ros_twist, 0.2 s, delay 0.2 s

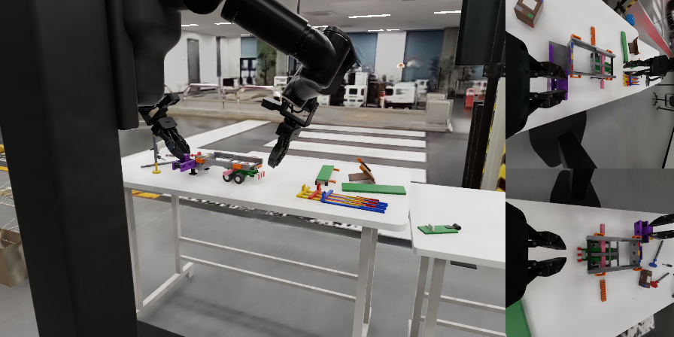R 447 -219 85, 5 41 -91, 99 -13 0, 20. L 400 128 94, -6 -66 -75, -99 10 -2, 26. Camera -728 -628 412, 89 37 -27, 39 -92 0

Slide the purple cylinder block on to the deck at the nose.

right_twist: {linear: {x: 0.000, y: 0.000, z: 0.000}, angular: {x: 0.00, y: 0.00, z: 0.00}}
right_gripper: {position: 0.020}
left_twist: {linear: {x: 0.006, y: -0.006, z: -0.001}, angular: {x: -0.07, y: 0.00, z: -0.01}}
left_gripper: {position: 0.000}
